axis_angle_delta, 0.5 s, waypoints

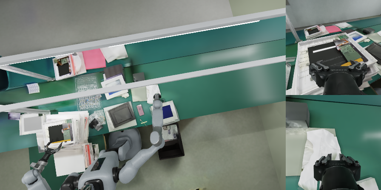R 610 -645 104, 45 -21 -87, -13 -98 17, 28. L 302 466 353, 74 -30 -60, -38 -92 0, 102. Camera 506 -450 1454, 9 -1 -100, -18 -98 -1

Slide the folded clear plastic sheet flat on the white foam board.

right position: 1.1 7.9 0.0; rotation: 0.83 0.55 -0.03 8.4; gripper: 2.8
